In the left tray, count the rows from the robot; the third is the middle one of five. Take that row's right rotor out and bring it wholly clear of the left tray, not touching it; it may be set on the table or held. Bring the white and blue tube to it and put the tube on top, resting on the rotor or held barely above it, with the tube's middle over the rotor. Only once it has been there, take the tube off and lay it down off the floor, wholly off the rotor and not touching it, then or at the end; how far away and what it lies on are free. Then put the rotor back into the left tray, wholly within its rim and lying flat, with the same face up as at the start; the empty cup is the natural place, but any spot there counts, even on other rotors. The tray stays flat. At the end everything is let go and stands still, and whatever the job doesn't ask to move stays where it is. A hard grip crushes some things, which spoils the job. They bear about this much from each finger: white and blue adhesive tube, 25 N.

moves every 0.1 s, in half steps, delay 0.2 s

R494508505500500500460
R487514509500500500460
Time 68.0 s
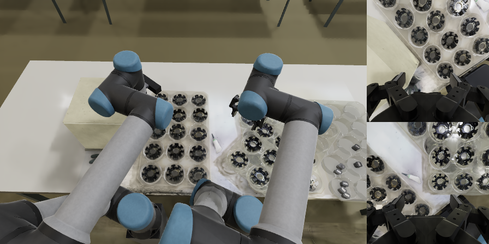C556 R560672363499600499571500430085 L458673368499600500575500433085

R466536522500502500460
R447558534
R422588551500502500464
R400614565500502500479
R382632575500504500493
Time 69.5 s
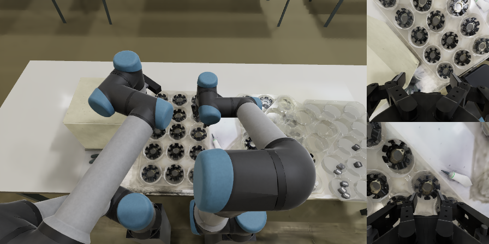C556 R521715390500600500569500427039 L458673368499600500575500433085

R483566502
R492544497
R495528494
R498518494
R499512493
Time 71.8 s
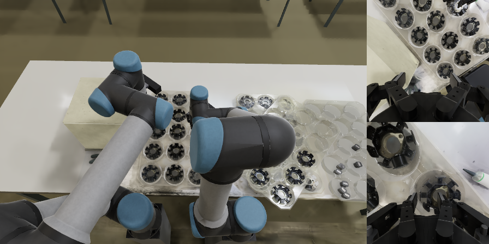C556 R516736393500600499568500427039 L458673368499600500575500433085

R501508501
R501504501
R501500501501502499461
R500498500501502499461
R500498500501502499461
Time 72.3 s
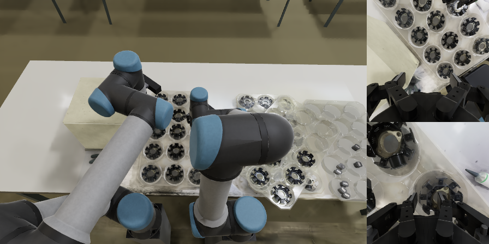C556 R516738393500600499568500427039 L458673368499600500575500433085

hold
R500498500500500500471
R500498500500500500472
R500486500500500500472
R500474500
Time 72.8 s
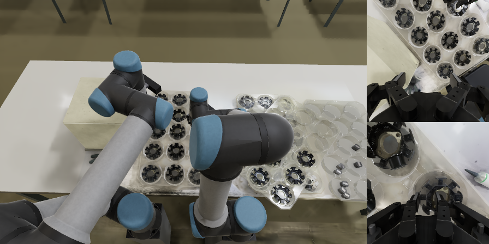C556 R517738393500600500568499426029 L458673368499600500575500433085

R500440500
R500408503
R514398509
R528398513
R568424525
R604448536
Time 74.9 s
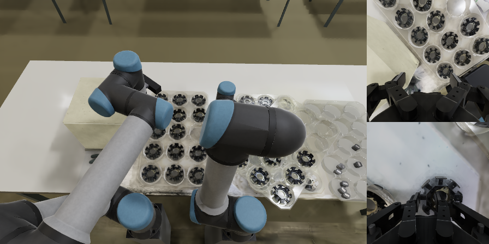C556 R547738401500600500568499427029 L458673368499600500575500433085

R501500501500500500512
R501500501500500500511
hold
hold
hold
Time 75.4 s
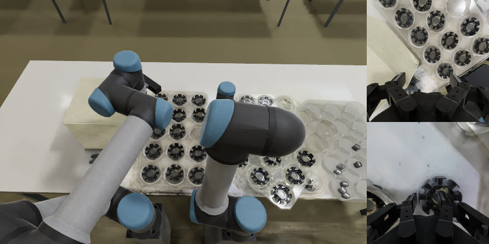C556 R547738401500600500568499427040 L458673368499600500575500433085

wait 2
R501488501
R501478501
R500454497
R500434494
R500436482505480503493
R497446470510458505493
R496464450514430506493
R495480432516408509490
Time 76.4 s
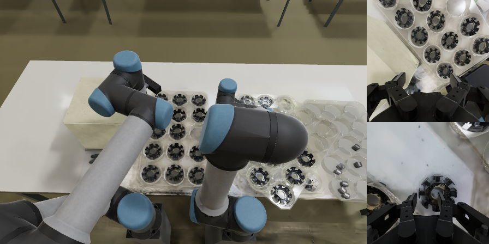C556 R547732400500600500569500428040 L458673368499600500575500433085

R493490417519394510500
R492496410522386510500
R491500406522382510500
R490502405522382510500
R491502409522388510500
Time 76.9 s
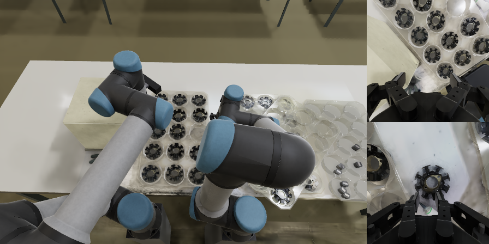C556 R547729391494600507594508467031 L458673368499600500575500433085

R491502414519394510500
R493502432517416507500
R493502447512436505500
R495502464508460503500
R496502477505476503500
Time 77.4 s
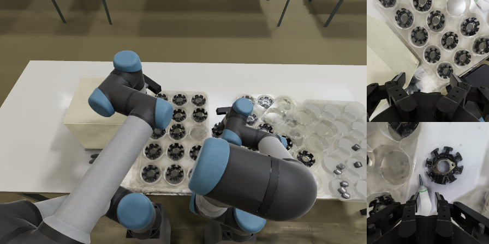C556 R546729378484598511596513523030 L458673368499600500575500433085

R495502486501488501500
R496502493501494501500
R496502496
R496502496
R497500497
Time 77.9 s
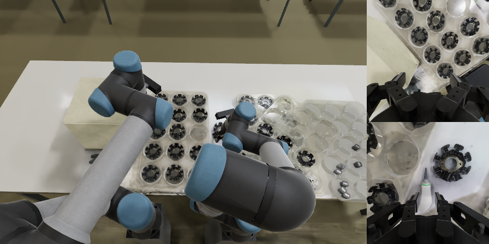C556 R546729375481598511592513536030 L458673368499600500575500433085

hold
hold
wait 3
R500500500500500500494
R500500500500500500494
R500500500500500500494
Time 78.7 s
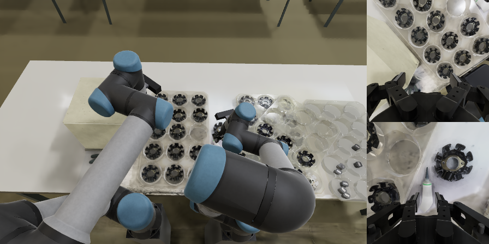C556 R545729375481598511592514537030 L458673368499600500575500433085

hold
hold
hold
hold
R500500500500500500507
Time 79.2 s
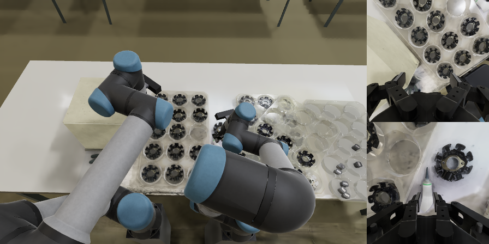C556 R545729375481598511592514537024 L458673368499600500575500433085

R500500500500500500507
R500500500500500500507
R500500500500500500507
hold
hold
hold
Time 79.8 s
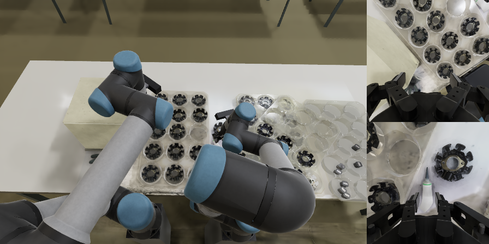C556 R545729375481598511592514537031 L458673368499600500575500433085

R497508503
R494516508500504500500
R489536512
R484552515
R484556512
R485554510
R487544506
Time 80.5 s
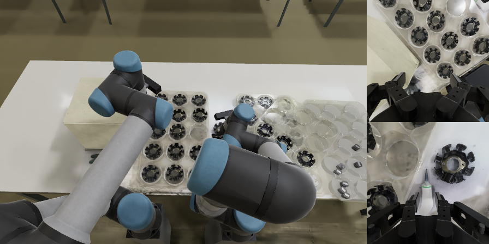C556 R545733376481597512593514535031 L458673368499600500575500433085

R490536504
R493524501
R496516501
R497510500
R499506499
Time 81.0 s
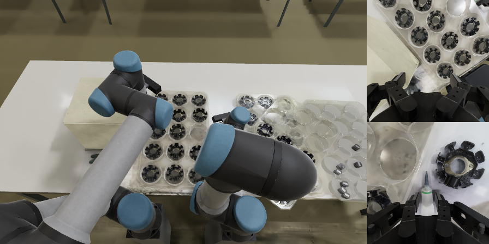C556 R543739377481597512593514535031 L458673368499600500575500433085

R499504499
hold
R499502499499502499494
R499500499500502500494
R499500499500502500494
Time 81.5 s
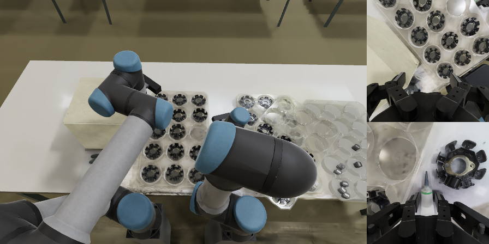C556 R543739377481597512593514535031 L458673368499600500575500433085

R500498500
hold
hold
hold
R501488499
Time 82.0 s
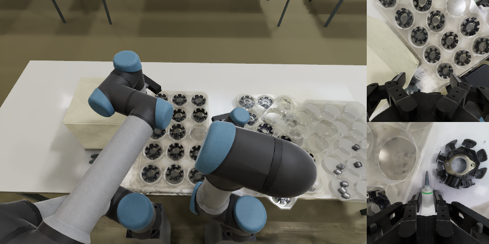C556 R543740377481598512593514534025 L458673368499600500575500433085

R504476499
R507450499
R508428500
R512428516
R515436529
R516456534
R515472535
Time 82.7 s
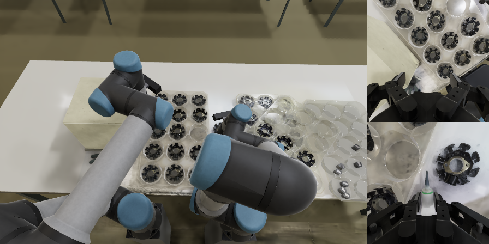C556 R543733377481598512593514534025 L458673368499600500575500433085

R513484526
R509490519
R506494513
R505496509
R504498507
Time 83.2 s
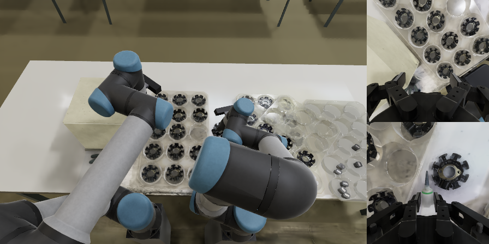C556 R545729380481598512593514534025 L458673368499600500575500433085

R502498506
R504498504
R503498503
hold
hold
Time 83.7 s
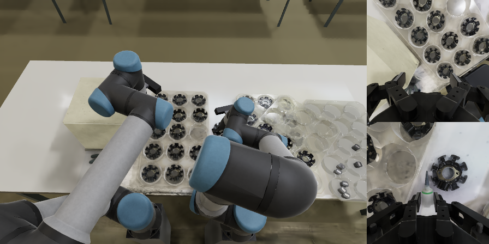C556 R545728381481598512593514534025 L458673368499600500575500433085

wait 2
R504500510
R509500522
R521502554
R531502583
R534504593
R537506596
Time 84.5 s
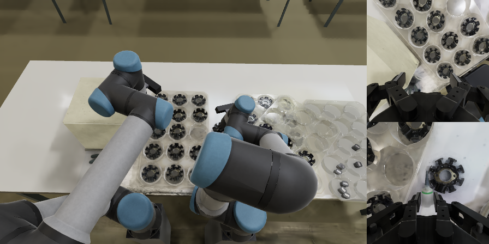C556 R547728384481597512593514534025 L458673368499600500575500433085

R527520572
R518532551
R510534529
R505532514
R502522509
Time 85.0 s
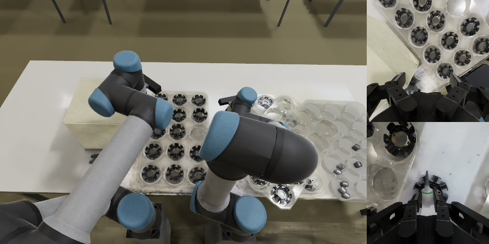C556 R551730396481597512593514534025 L458673368499600500575500433085

R501514504
R499510501
R499506499
R499504499
hold
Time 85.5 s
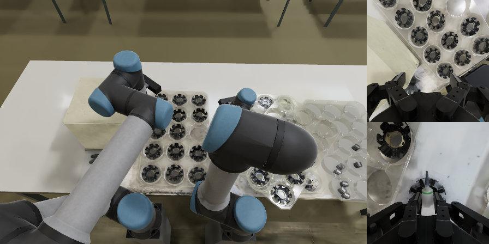C556 R552733397481597512593514534025 L458673368499600500575500433085

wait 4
R497490497
R497480497
R491470481
R488462468
R476466433
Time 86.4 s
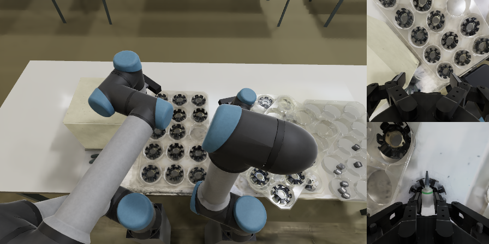C556 R552733397481597512593514534025 L458673368499600500575500433085

R465476400
R460488386
R457498380
R466524405
R476548428
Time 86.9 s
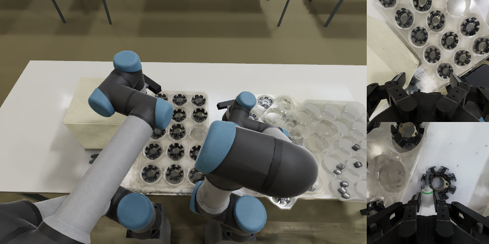C556 R548729387481597512593514534025 L458673368499600500575500433085

R485558457
R493560474
R496550487
R499538493
R500524497
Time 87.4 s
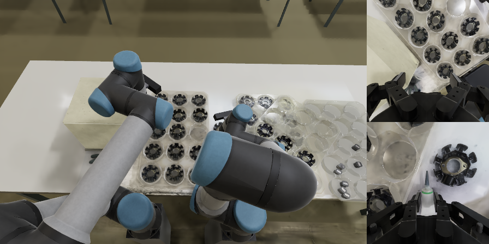C556 R544735377481597512593514534025 L458673368499600500575500433085

R500514497
R501508499500500500507
R501504499500500500507
R501502499500500500507
R500500500500500500507
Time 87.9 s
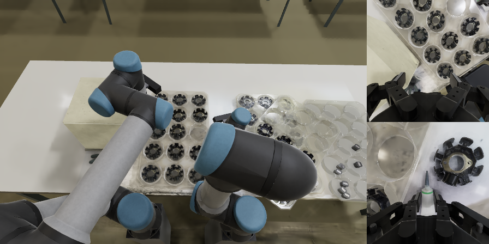C556 R544739376481597512593514534025 L458673368499600500575500433085

hold
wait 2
R501488499
R504478496
R509454498
R514432498
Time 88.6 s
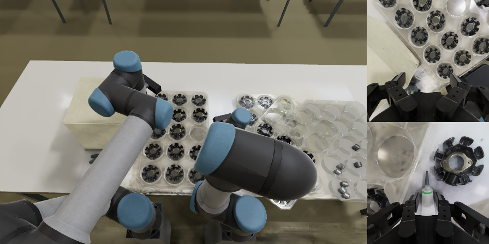C556 R544739376481597512593514534032 L458673368499600500575500433085

R513432512496518498507
R514440525493536495507
R511458549489564494507
R509474567485586492507
R507484583481602490500
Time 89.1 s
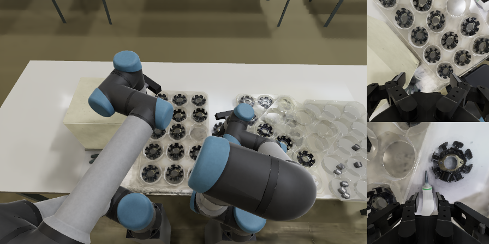C556 R546732376482598511595514528034 L458673368499600500575500433085

R505492592481612490500
R504496598479616489500
R503498599479618489500
R502500595479612489500
R502500589482606489500
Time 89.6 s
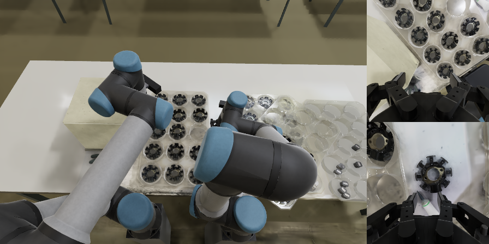C556 R547729388492599508597510476039 L458673368499600500575500433085

R502500571485584492500
R501500555489564494500
R499498535493540495500
R499498523497524497500
R499498514499512499500
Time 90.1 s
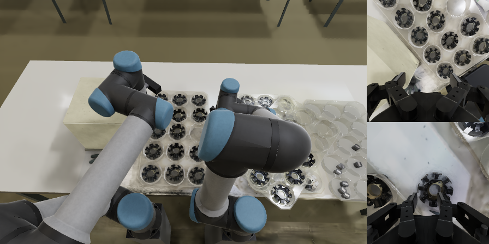C556 R547730399499600501573501432039 L458673368499600500575500433085

R500498508499506499500
R500498506
R498498504
R500498503
hold
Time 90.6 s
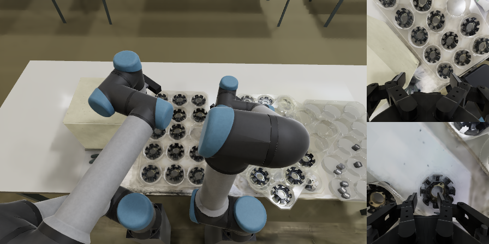C556 R547730401500600500568500426039 L458673368499600500575500433085

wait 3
R499510499
R497520500
R497534500
R497548497
R497550497
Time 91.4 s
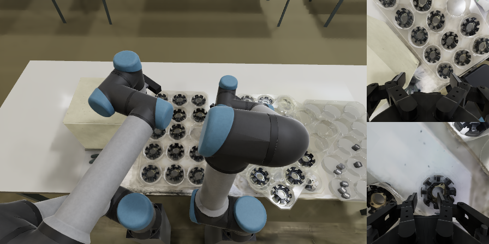C556 R547730402500600500568500426039 L458673368499600500575500433085

R499548496
R499540496
R499534496
R499524496
R498518494
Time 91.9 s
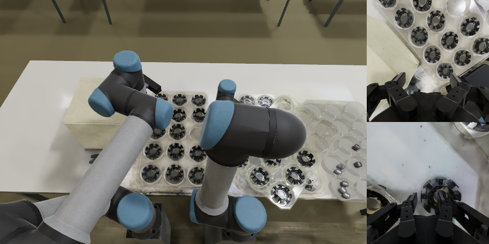C556 R547736402500600500568500427039 L458673368499600500575500433085

R498512494
R498508494
R498504494500500500461
R498502494500500500461
R499502496500500500461
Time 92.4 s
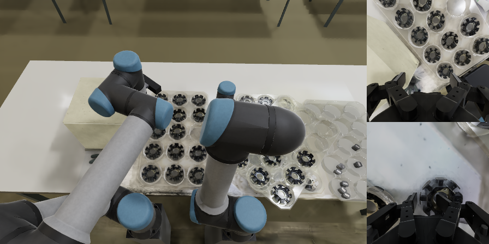C556 R547738402500600500568500427039 L458673368499600500575500433085

R499500496
R500500497500500500470
R500498497500500500485
hold
hold
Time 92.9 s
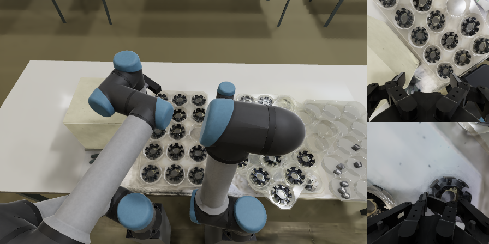C556 R547739402500600500568500427002 L458673368499600500575500433085

hold
hold
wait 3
R501498501500500500514
R501494501500500500510
R501488501500500500510
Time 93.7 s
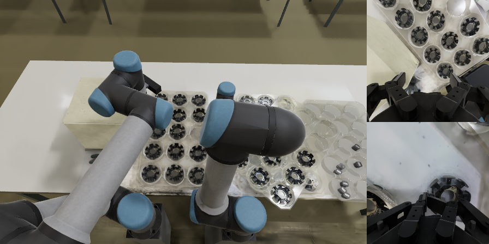C556 R547738401500600500568500427003 L458673368499600500575500433085

R501480501500500500510
R500462503500500500530
R501446504500500500525
R507446496500500500527
R516450488500500500527
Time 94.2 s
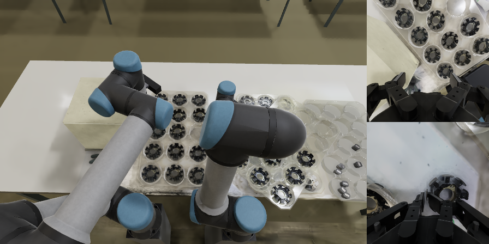C556 R547736401500600499568499427012 L458673368499600500575500433085

R519464486501500501517
R521476484
R516486488
R509494492
R506498495
